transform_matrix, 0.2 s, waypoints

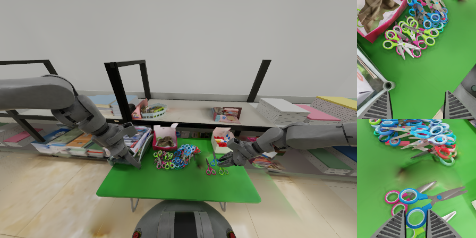R 434 -241 76, 24 45 -86, 90 -44 3, 32. L 369 255 200, 18 -21 -96, -76 -64 0, 82. Base. Camera 41 25 658, 84 1 -54, 0 -100 0
right matrix: 0.363 0.899 0.243 0.434 0.780 -0.436 0.449 -0.241 0.510 0.026 -0.860 0.076; gripper: 0.032
left matrix: 0.619 -0.765 0.180 0.369 -0.735 -0.644 -0.210 0.255 0.277 -0.002 -0.961 0.200; gripper: 0.082
base: 0.000 0.000 0.000

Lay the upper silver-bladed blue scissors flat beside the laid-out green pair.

right matrix: 0.293 0.928 0.232 0.436 0.760 -0.373 0.532 -0.287 0.580 0.021 -0.814 0.079; gripper: 0.025
left matrix: 0.618 -0.765 0.179 0.369 -0.736 -0.644 -0.210 0.255 0.276 -0.002 -0.961 0.200; gripper: 0.084
